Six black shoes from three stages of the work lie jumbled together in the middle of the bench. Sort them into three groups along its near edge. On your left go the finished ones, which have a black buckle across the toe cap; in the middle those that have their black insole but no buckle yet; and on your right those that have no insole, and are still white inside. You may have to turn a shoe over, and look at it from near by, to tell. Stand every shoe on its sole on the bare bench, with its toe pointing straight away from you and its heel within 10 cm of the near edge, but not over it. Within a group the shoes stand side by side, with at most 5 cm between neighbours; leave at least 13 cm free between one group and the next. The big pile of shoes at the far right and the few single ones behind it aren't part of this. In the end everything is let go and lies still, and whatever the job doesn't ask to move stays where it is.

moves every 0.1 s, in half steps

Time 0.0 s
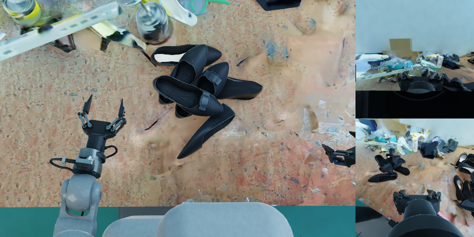C578 R612785297475583549591502542090e626692169 L446782328512526596599501487090e427760167

L506498504502502500500e498502504
L523490515508510504500e497510514
L548482531514522507500e494522532
L570478542521532511500e489532551
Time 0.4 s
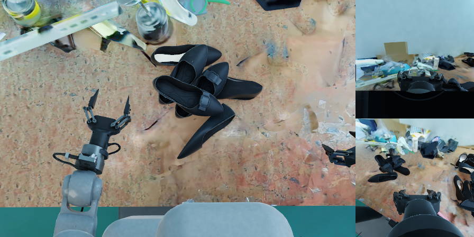C578 R612785297475583549591502542090e626692169 L453779332522519596597506476090e426763171

L591478545525542515500e487538563
L608486540527550521500e484540577
L616496532528556529500e483540587
L619514519528562535500e481538597
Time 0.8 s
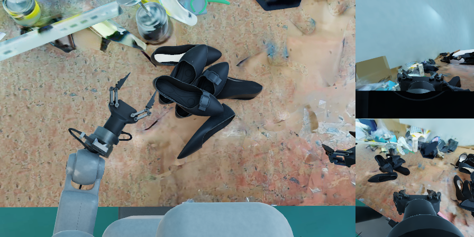C578 R612785297475583549591502542090e626692169 L477776339555508583579529445090e423770186

L611534508526564541500e480532603
L592562497521564549500e480526607
L568584490517564555500e480520607
L538598490515560557500e480512605
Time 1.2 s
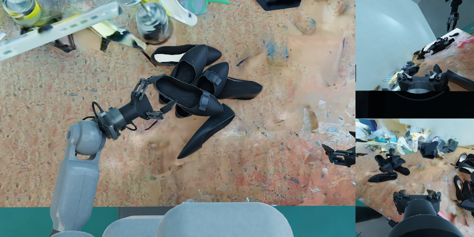C578 R612785297475583549591502542090e626692169 L496789336582523552530559425090e419775206

L506606492511554557500e481504599
L476604495507548556500e483498589
L456592502503540552500e484494579
L448576507503530546500e486492565
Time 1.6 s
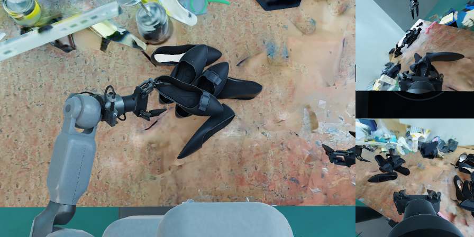C578 R612785297475583549591502542090e626692169 L492809334580554526480565426090e416775223

L452554507502522534500e491492547
L468532504501512520500e493496526
L486512505500504508500e497498510
L496504500
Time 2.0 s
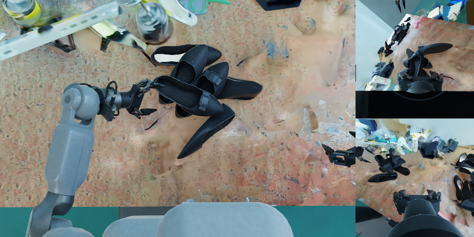C578 R612785297475583549591502542090e626692169 L487815335575563520467562429090e415775228

hold
hold
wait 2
L504504502500500500460
L508508502500500500460
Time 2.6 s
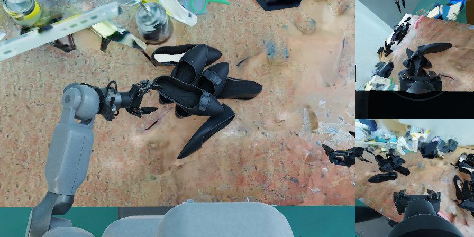C578 R612785297475583549591502542090e626692169 L487816335574564520467562429070e415774229

L512510501502500498465e484492503
L516510501502500498484e480490503
L512516501500500500494
L518516503
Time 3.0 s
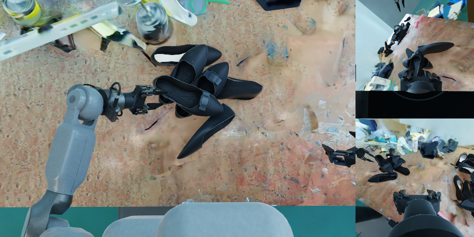C578 R612785297475583549591502542090e626692169 L489818335575563521467562429045e413774229

L524520507
L532524506
L534526508e505500514
L534526508e501498516
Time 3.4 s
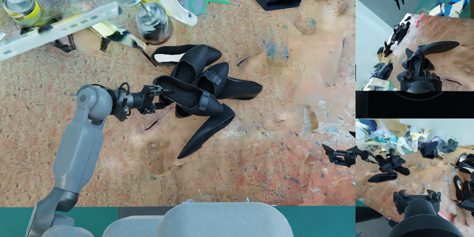C578 R612785297475583549591502542090e626692169 L496823337575562521468563429045e416774231

L518518505500500500460
L506506502500498500460
L502500500500500500467
L504496500502500498486
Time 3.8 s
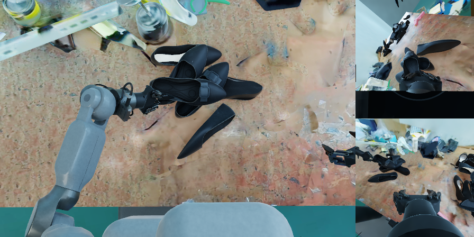C578 R612785297475583549591502542090e626692169 L496825337575563521467562429007e416774232

L504496500502500498494
L504496502500500500495
L502494502500500500495
L504466504
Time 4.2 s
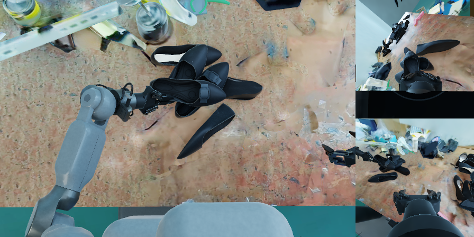C578 R612785297475583549591502542090e626692169 L496825336574564520467561428006e415774232

L504440504
L504414508
L502406508
L504436508
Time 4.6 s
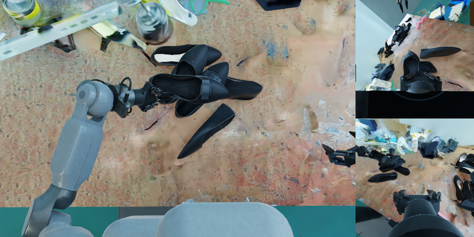C578 R612785297475583549591502542090e626692169 L497812337575563520467562428006e414773233

L504470506
L502494502
L502494502
L502496502
L502496502
L502496502
L502494502
L502494502
L502496502
L502496502
L502494502
L502494502
L502496502
L502496502
L502494502
L502494502
L502496502
L502496502
L502494502
L502494502
L502496502
L502496502
L502494502
L502494502
L504494500500496496495e502502492
L508494496497488488495e505506474
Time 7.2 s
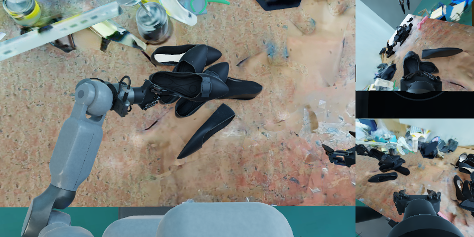C578 R612785297475583549591502542090e626692169 L497810337575562522470562428006e414773232

L507494490493476478495e511512447
L503496484486464473495e518514423
L489498481484454469495e521512401
L465504480482444467495e523506381
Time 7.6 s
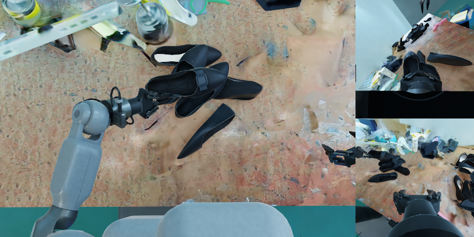C578 R612785297475583549591502542090e626692169 L495810335577550539504558418006e417775216

L431516476478434469495e526496362
L396530468476426473495e530482352
L363544453475420481495e530466346
L334556429471418492495e530450348
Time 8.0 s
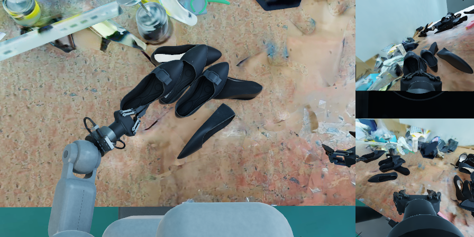C578 R612785297475583549591502542090e626692169 L469819328555549568556539427006e422770188

L314560404470420500495e530436354
L303558381470424508495e529424364
L304550363473432514495e525416378
L316536354473440520495e522414395
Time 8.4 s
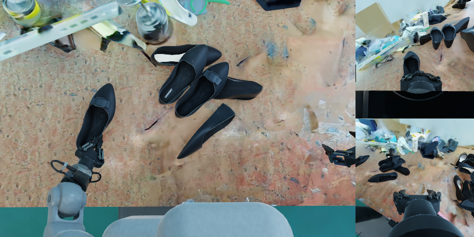C578 R612785297475583549591502542090e626692169 L428831303512566574585531458006e427756162

L338520355475448521495e521418415
L369504373479460519495e518428433
L404496399483472515495e513444453
L443492441491484511495e507466474
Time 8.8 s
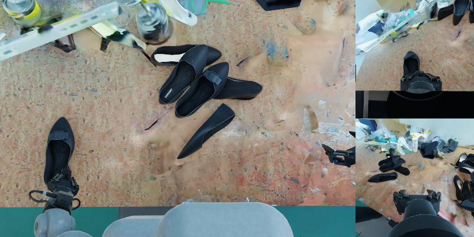C578 R612785297475583549591502542090e626692169 L403833279485576564590537476006e430744150

L479492477498494504495e503484488
L496494496
L498496502
L498496502
L498496502
L498496502
L498496500
hold
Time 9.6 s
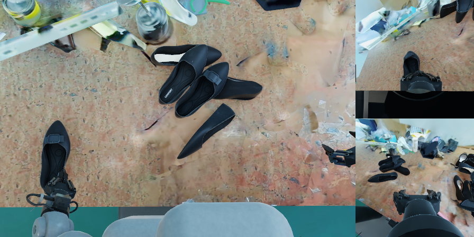C578 R612785297475583549591502542090e626692169 L401833277484576563590538477006e431742149

hold
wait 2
L502512500506500494495
L502526500511500487495
L496540494509500487495e478494501
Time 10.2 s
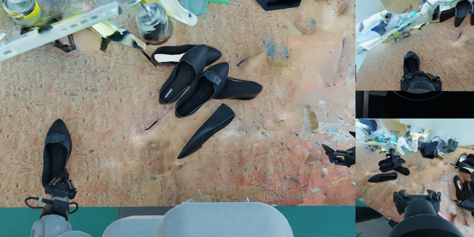C578 R612785297475583549591502542090e626692169 L402835278488573568592534479006e431742149

L496542494507500490495e466494506
L498540494
L502540492
L500522500500500500520
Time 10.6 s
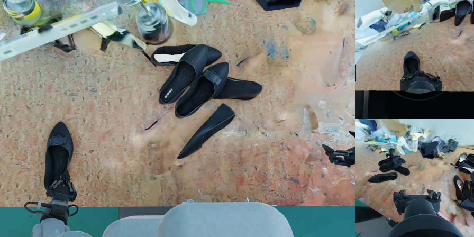C578 R612785297475583549591502542090e626692169 L402842277491571570593532480007e428742150

L500510502500500500520e482498505
L500506500500500500516e482496503
L504506496498502500505
L504508492
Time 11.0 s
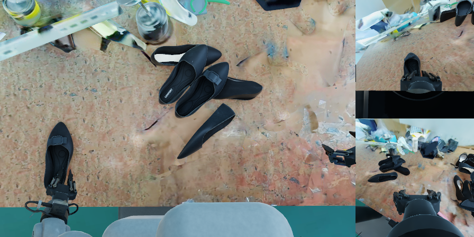C578 R612785297475583549591502542090e626692169 L402842278490570570593532481025e426742150

L502506492
L502506494
L503482486
L505456478
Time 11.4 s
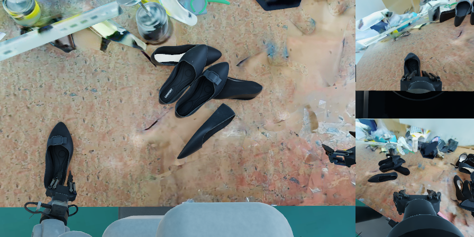C578 R612785297475583549591502542090e626692169 L402839277490571570593532480025e426739149

L505438474498500498519
L505434476498500498519e484438471
L505426478500500500514e482430471
L507422476
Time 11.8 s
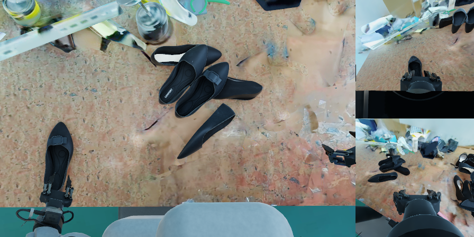C578 R612785297475583549591502542090e626692169 L402825272490571570593532481043e424728143

L505454484
L502486494
L502504496
L502504496
L502504496
L502506494
L502506494
L502506494
L502506496
L500506496
L500504496
L500504496
L500504496
L502504496
L502504496
L500504498
L500504498
L500504498
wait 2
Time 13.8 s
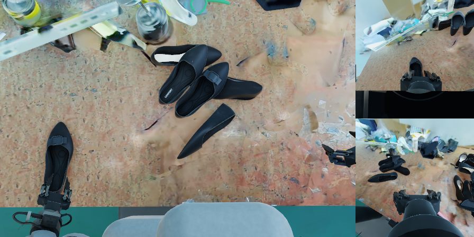C578 R612785297475583549591502542090e626692169 L403821271491571570593532480044e425724141

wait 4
R500502500500502502500e498502498
R498508498500506508500e496508494
R496516496503512514500e489520487
R494526494505520522500e483530479
R488534495506526528500e478542473
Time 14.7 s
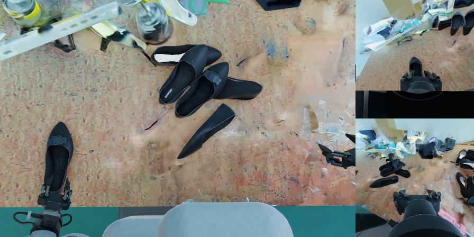C578 R610789296471579554594512533090e623696167 L403821271491571570593532480044e425724141

R484542493506530534500e474552471
R476548497506534540500e470562472
R468556502507536546500e467572474
R456560506509538550500e463580476
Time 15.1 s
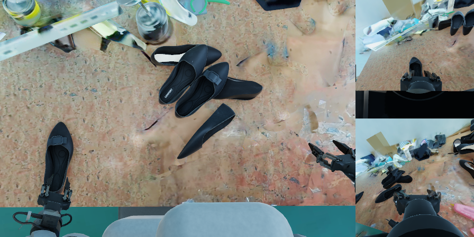C578 R605799296463566565592538513090e618708162 L403821271491571570593532480044e425724141

R445566511507540552500e457588480
R429572516503540554500e453592487
R413570523503538556500e452596497
R397570528501536558500e450596503
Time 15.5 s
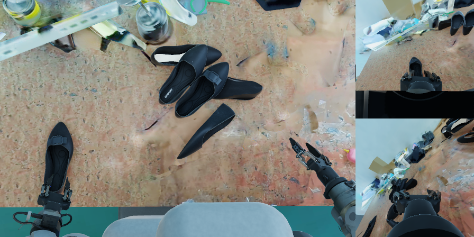C578 R590813299461550577571569491090e609725160 L403821271491571570593532480044e425724141

R385568530499532556500e451596511
R374562533497528554500e451592519
R366556533495524550500e453586525
R362548534493518546500e455580528
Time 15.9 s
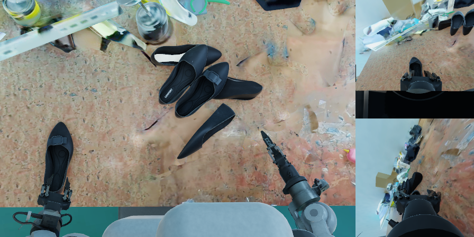C578 R565825304461538584539589478090e601742163 L403821271491571570593532480044e425724141

R366536531492512542500e458570530
R379526527494510536500e464560530
R397518522494508528500e469546526
R419512514495504520500e477534521
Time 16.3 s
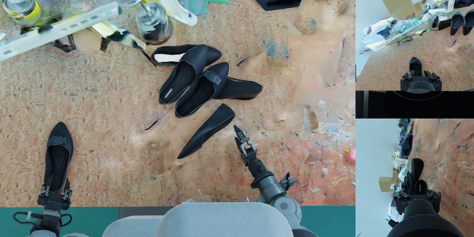C578 R543830309458533585516594471090e594753168 L403821271491571570593532480044e425724141

R451504511499502512500e487522515
R478504505e494510506
R494502502
hold
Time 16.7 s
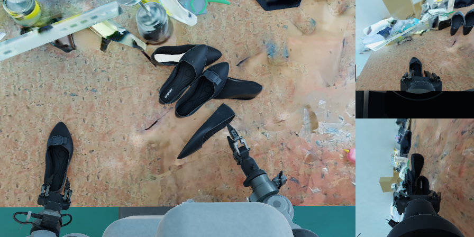C578 R538831310457532585513595471090e593755170 L403821271491571570593532480044e425724141

hold
hold
R496502504500500500460
R494504508500500500460
R493506512500500500464e456520494
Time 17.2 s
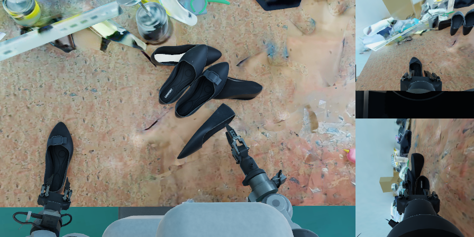C578 R537831310457532584513595471056e592756170 L403821271491571570593532480044e425724141

R493506512498500500483e445522491
R499504520500502500493
R497504522
R493508524e467524512
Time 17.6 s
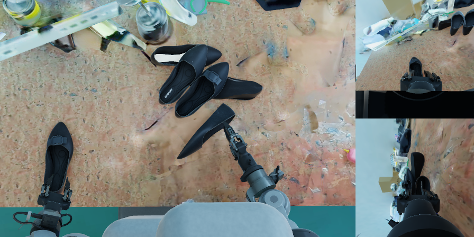C578 R536833314457532584513595471044e585760171 L403821271491571570593532480044e425724141

R487510525e461526512
R492508529
R492508529
R489510527
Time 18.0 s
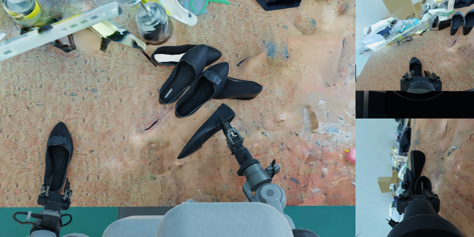C578 R534835319457532584513595471044e580764173 L403821271491571570593532480044e425724141

R487510525
R491504515500500500460e485512511
R496500506500500500460e488506503
R500500502498500500467
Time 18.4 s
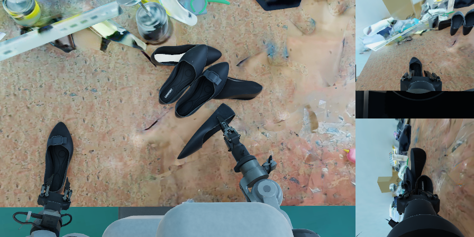C578 R532835321457532584513595471015e578766175 L403821271491571570593532480044e425724141

R504502502498500500486
R506502500500500500486
R506502500500500498486
R506476500
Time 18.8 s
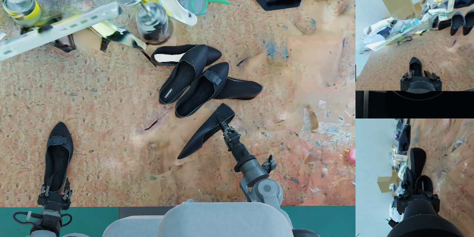C578 R532835321457532584513595470015e578766175 L403821271491571570593532480044e425724141

R506448500
R506416500
R504398502
R502386502
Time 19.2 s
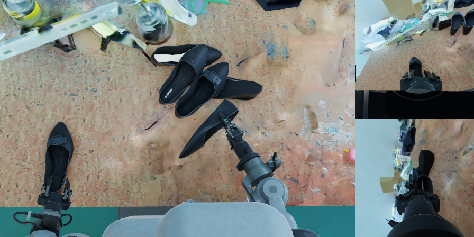C578 R532820321457534584513594469014e579763171 L403821271491571570593532480044e425724141

R502384502
R502426500
R502468500
R502496498
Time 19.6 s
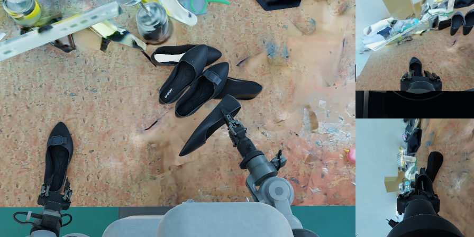C578 R532809321457533584513594470014e580760169 L403821271491571570593532480044e425724141

hold
R502496500
R502496500
R502496500
R502496500
R502496500
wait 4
R500460500
R500420500
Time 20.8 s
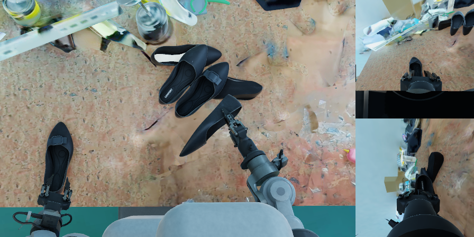C578 R532804321457534584513594469014e581759168 L403821271491571570593532480044e425724141

R498392502
R500394502e528486498
R502434502e526490501
R500476500
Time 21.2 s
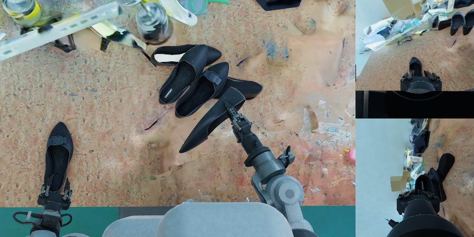C578 R532788321457532584513595470014e585757168 L403821271491571570593532480044e425724141

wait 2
R504506500e502498498
R514514497500500492490e512494499
R528524494501498484490e528486498
R542532494503496476490e544478502
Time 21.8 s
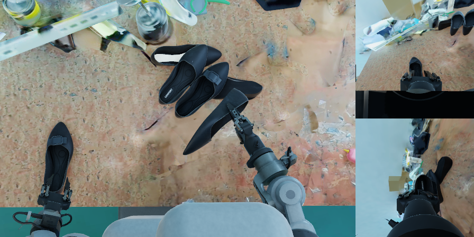C578 R536791321458535584520594471014e588755167 L403821271491571570593532480044e425724141

R554540493502494468490e558468505
R564544490504492460490e573460510
R572542490505488454490e583450513
R576542492507484448490e591440521
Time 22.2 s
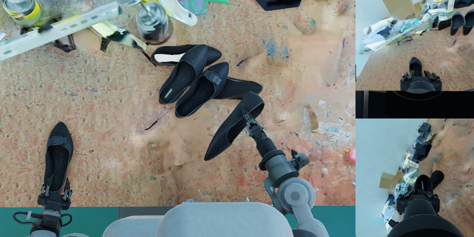C578 R549798319464543583548585477014e602747170 L403821271491571570593532480044e425724141

R580534496511478443490e598432533
R574526500513472441490e602422542
R568518504515466439490e603414554
R555510509517458437490e600408569
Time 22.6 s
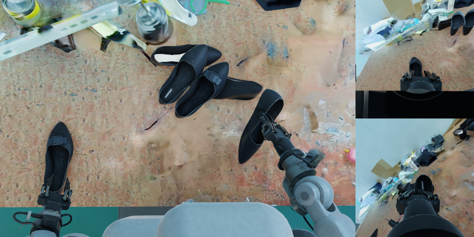C578 R564801320466548581580559498014e621732178 L403821271491571570593532480044e425724141

R539504512518452435490e595402583
R519500513521444437490e587400597
R495500512521436441490e576398612
R476504507521430443490e563400627
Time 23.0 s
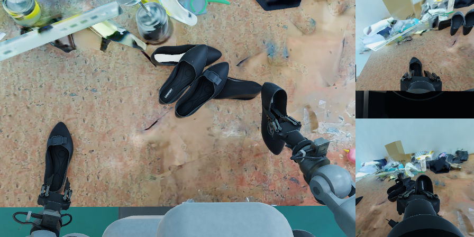C578 R566800324457552573590519540014e636714197 L403821271491571570593532480044e425724141

R456510498521424445490e548402640
R439518487519418449490e532408648
R424528474517414453490e515418657
R420536460516410457490e497428664
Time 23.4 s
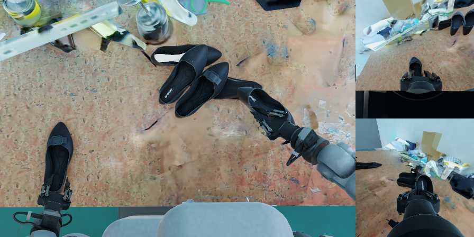C578 R552802321439561551554484583014e642697225 L403821271491571570593532480044e425724141

R411550439510408461490e479440667
R424554430510406463490e463448662
R426552430512406467490e449462659
R435560417508408471490e434474654
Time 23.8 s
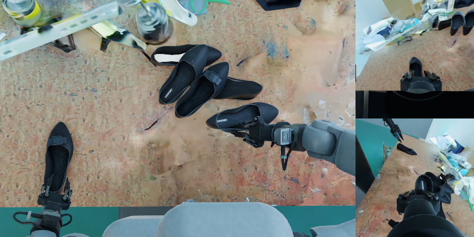C578 R535812306434574514488471595014e635688255 L403821271491571570593532480044e425724141

R443560411507410476490e424484644
R455560414505412478490e415494633
R461556418505416480490e410504619
R470550428505422482490e408510605
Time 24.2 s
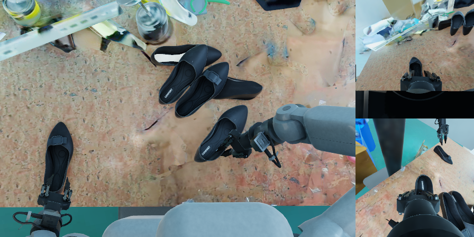C578 R526824288449584481432475569014e619687280 L403821271491571570593532480044e425724141

R474546431505426486490e409514591
R479542443505432490490e410518579
R481538451504440492490e415520565
R486532461504448492490e423520552
